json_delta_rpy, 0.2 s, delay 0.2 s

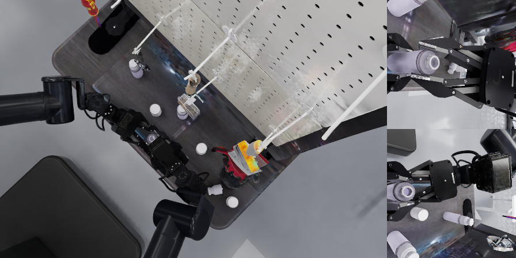R 493 -41 122, 4 79 -62, 100 -5 0, 32. L 492 -36 69, 22 -85 -47, -97 -25 0, 32. Camera 485 -192 1401, 9 8 -99, 73 -69 1

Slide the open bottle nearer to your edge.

{"right": {"grip": 0.00}, "left": {"position": {"x": -0.1, "y": 0.0, "z": 0.7}, "rotation": {"roll": -0.3, "pitch": -0.3, "yaw": 0.1}, "grip": 0.55}}
